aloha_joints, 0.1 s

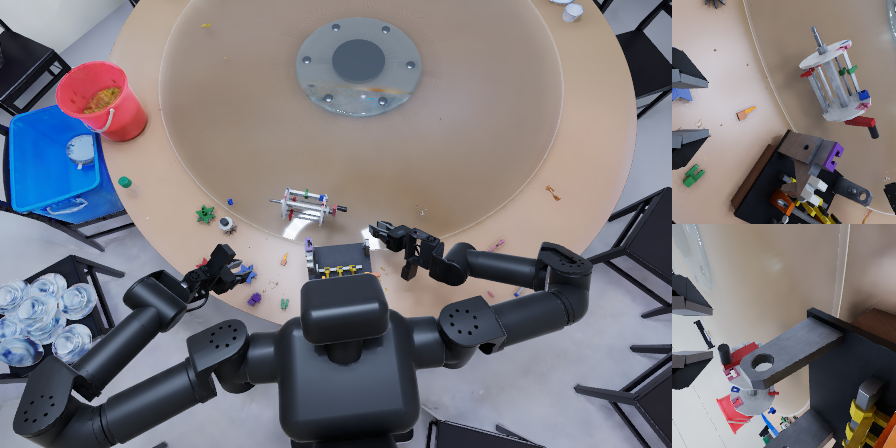R joints -72 -79 115 -132 89 9 13, 365 -144 174, 61 61 -51, -43 79 43, 31. L joints -59 117 -83 -149 63 28 -15, 255 289 219, 36 -44 -82, -77 -64 0, 37. Camera 10 4 1258, 33 -1 -94, -9 -100 -2
[-1.036, 2.045, -1.441, -2.594, 1.091, 0.492, -0.260, 0.35, -1.256, -1.380, 2.011, -2.296, 1.560, 0.160, 0.230, 0.29]

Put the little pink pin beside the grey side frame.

[-1.036, 2.045, -1.441, -2.594, 1.091, 0.492, -0.260, 0.36, -1.254, -1.415, 2.023, -2.282, 1.589, 0.127, 0.207, 0.31]
